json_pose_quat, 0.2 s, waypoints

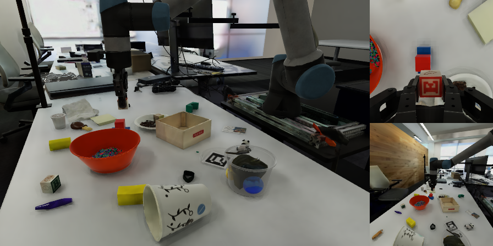R 618 -72 125, 0 0 -100, -31 -95 0, 28. Camera 731 689 358, -37 -84 -39, -92 40 0
{"arm": {"position": [0.618, -0.072, 0.125], "rotation": [0.000, 0.988, -0.157, 0.000], "gripper": 0.028}}

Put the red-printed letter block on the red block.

{"arm": {"position": [0.621, -0.071, 0.128], "rotation": [0.000, 0.988, -0.156, 0.003], "gripper": 0.000}}
